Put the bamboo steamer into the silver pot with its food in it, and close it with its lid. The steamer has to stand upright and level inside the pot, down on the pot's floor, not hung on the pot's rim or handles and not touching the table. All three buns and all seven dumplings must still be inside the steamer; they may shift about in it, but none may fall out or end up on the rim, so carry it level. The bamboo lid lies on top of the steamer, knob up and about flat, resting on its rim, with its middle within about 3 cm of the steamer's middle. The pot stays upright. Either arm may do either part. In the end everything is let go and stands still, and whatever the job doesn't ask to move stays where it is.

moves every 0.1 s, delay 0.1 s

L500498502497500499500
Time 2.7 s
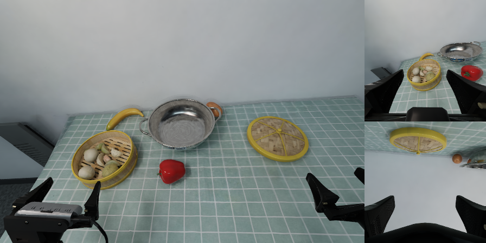C547 R580593290496522597400507494099 L432591289497520598597526497099

L500496505493499498500
L503493515484499495491
L506490524476499492491
L512494538470499490468
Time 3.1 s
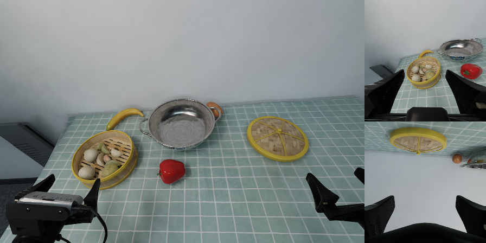C547 R580593290496522597400507494099 L432590292497532595597524495093

L518501547467500489472
L523516556465499489460
L525527561464499491471
L527542560465498492472
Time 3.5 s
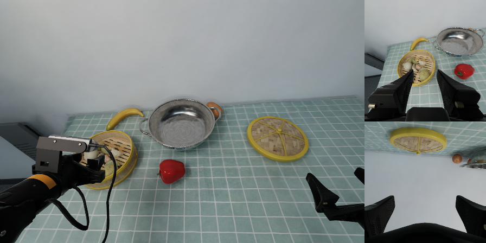C547 R580593290496522597400507494099 L437591308501565576599512488046

L528551557466497493485
L524552545472496495493
L519550535476495496500
L512536522484496497500
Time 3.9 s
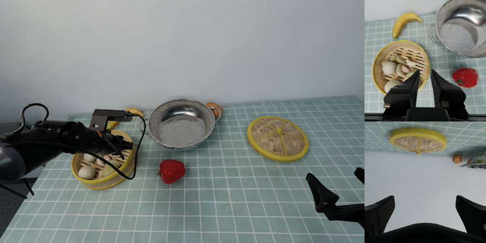C547 R580593290496522597400507494099 L444607326504588547599502488025

L508526514489496498500
L506513506494498498500
L505506502497498499500
L504502500
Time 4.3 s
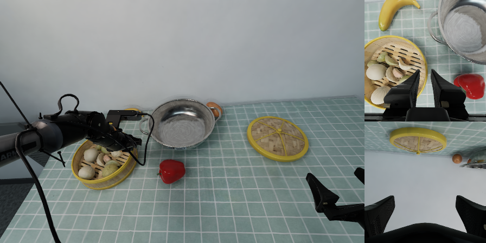C547 R580593290496522597400507494099 L446615330503593537600500491025

L503501500
L502501500
hold
hold
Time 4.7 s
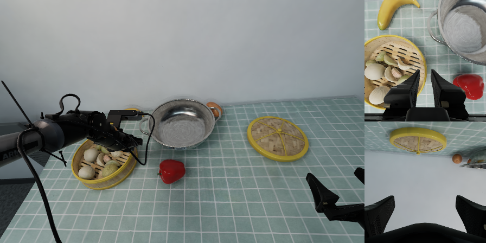C547 R580593290496522597400507494099 L447616330503593537600500492025

hold
hold
hold
hold
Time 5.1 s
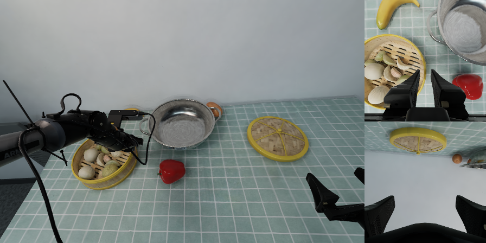C547 R580593290496522597400507494099 L447616330503593536600499492025

L500507501
L499515501
L499525502
L499531502
L499529501
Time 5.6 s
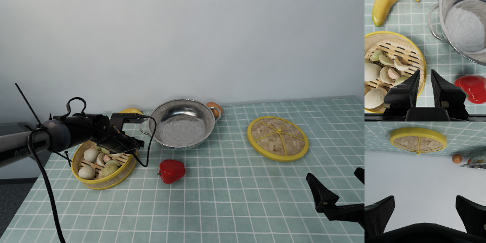C547 R580593290496522597400507494099 L447621330503594535600500492025

L499525501
L500517501
L500512501
L500506501
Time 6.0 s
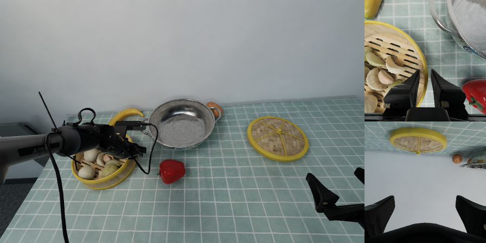C547 R580593290496522597400507494099 L447628331503594535600500492025

L500503500
L500502500
L500502499
L500502499
L500502499
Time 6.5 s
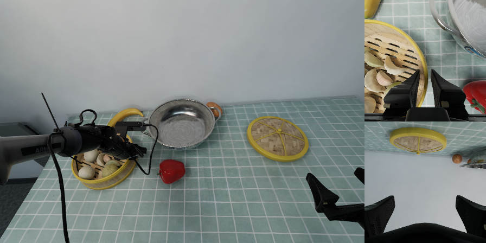C547 R580593290496522597400507494099 L447629331503593535600500492025

hold
hold
hold
hold
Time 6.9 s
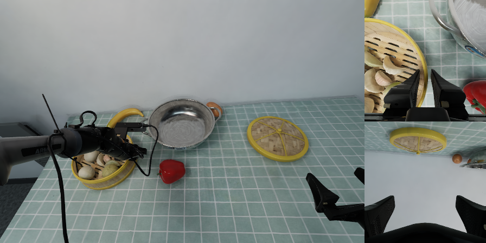C547 R580593290496522597400507494099 L447629331503593536600499492025

L500500500501500500475
L500500500501500500475
L500500501501500500489
L500500500500499500493
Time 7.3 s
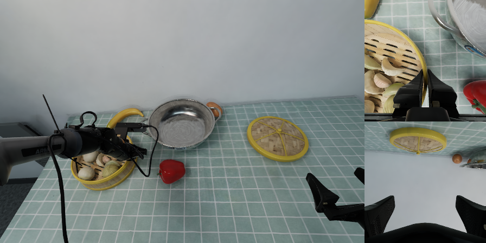C547 R580593290496522597400507494099 L447630331503593536600500491007

L499500500500499500493
L499500500500499499493
L500496500500499500493
L500493500500500501493
L500483500500499504493
L499472499500499506493
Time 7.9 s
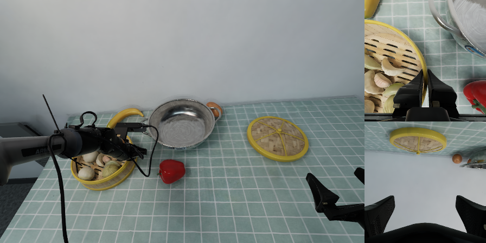C547 R580593290496522597400507494099 L447630330503593536600500492007

L498451498501502506493
L495433498502506504493
L500420499504514503493
L506415497505521503493
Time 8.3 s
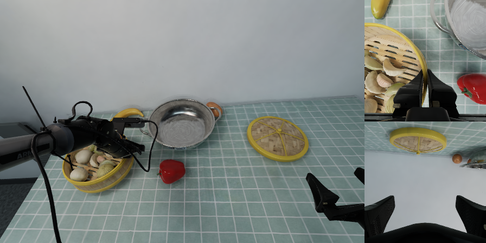C547 R580593290496522597400507494099 L447619327500595532600503493007

L520428499505525503493
L533440502504527502493
L550459510505530502493
L564472515505533501493
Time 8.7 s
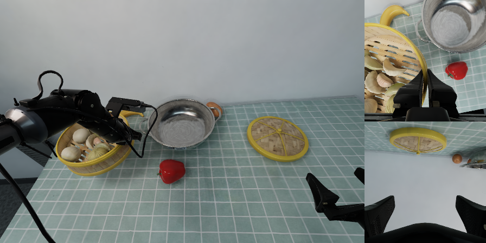C547 R580593290496522597400507494099 L453601327507594532596503472007

L571483520505534501493
L572489522505535501493
L572489524506535501493
L571488526507536501493
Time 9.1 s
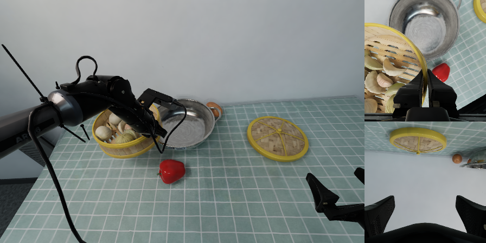C547 R580593290496522597400507494099 L475600331518594528581502441007

L568488527507532500493
L564488528507528499493
L552490525506520499493
L542491522506514499493
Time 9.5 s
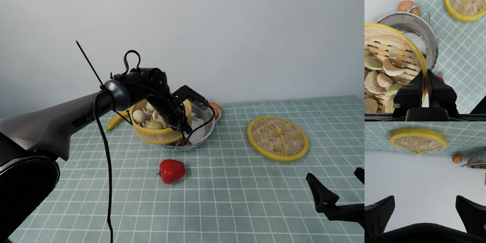C547 R580593290496522597400507494099 L496603339526594521559502419007

L527491516506508499493
L517489512507505499493
L509484509507504498493
L506479509508503498493
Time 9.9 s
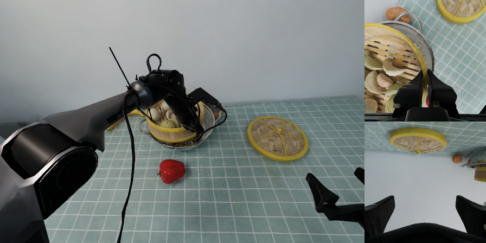C547 R580593290496522597400507494099 L504608341526595518554501416007

L505476510508503497493
L505476511508503497493
L505476510508503497493
L505476510508503497493
L504478509508503498493
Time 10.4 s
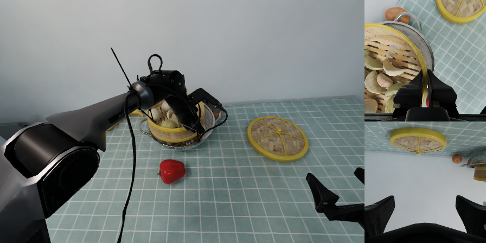C547 R580593290496522597400507494099 L505608342527595518553501415007

L503482506506502498493
L502487504504501499493
L500493502
L500498501
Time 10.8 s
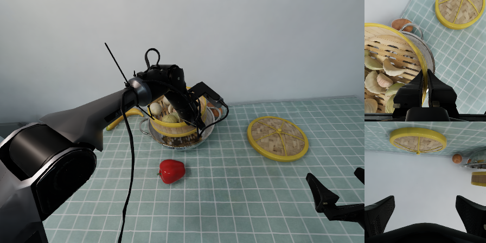C547 R580593290496522597400507494099 L506603344529593522551504414007

hold
hold
hold
hold
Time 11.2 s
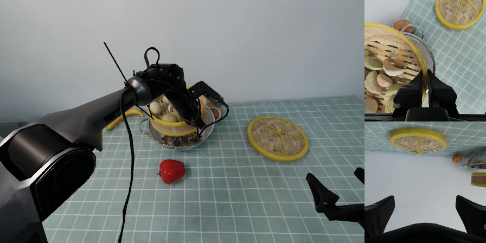C547 R580593290496522597400507494099 L506603344529593523551505414007

hold
R498497502497499499500 L502506500
R496495504494498497500 L504511501
R493488515486495494494 L506524502
R491481525481493491494 L505537502498500500493
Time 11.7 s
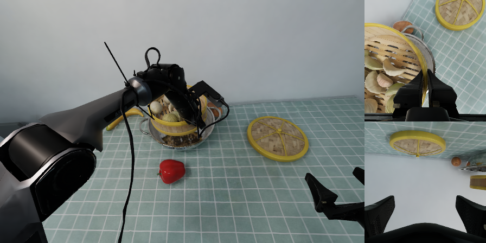C547 R580594291495528596401507493098 L507603344530592524551506414007

R494481542477492490475 L503546501497500500493
R498486553476491490477 L501548500496500500493
R500492541484493494489 L501534499497499500493
R504502550484492496477 L501527499
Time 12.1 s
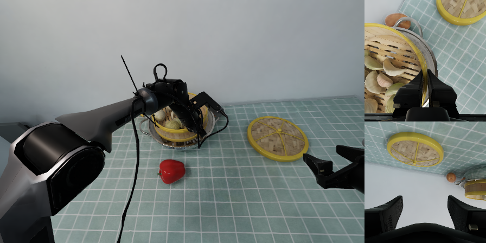C547 R578589303492552585402513482072 L507614345529593523550506414007

R506511563482491497477 L501525500
R512523574482490498471 L501525500
R515531577484490500481 L501526498
R516541571487490501487 L501522497
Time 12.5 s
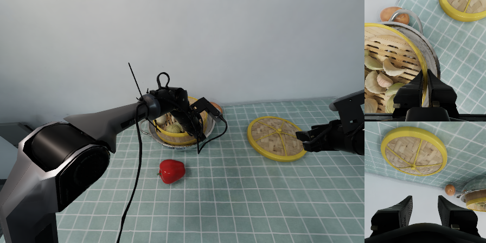C547 R581594324486569571405510471036 L507620346529593524551506414007

R516547567488490503495 L501518497
R512546555492491503500 L501513497
R507543545494491503500 L501510497
R502530531497493502500 L501509496
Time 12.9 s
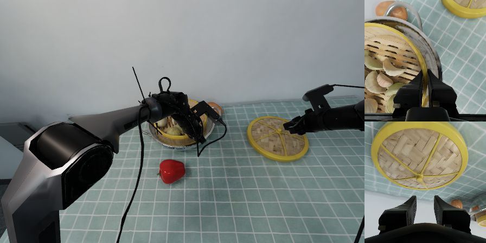C547 R586611344477578558408502461028 L508623346529593524551506414007

R500520521498494502500 L501510496
R499508512500496501500 L500509496
R500502506 L500508497
R500498504 L500505498
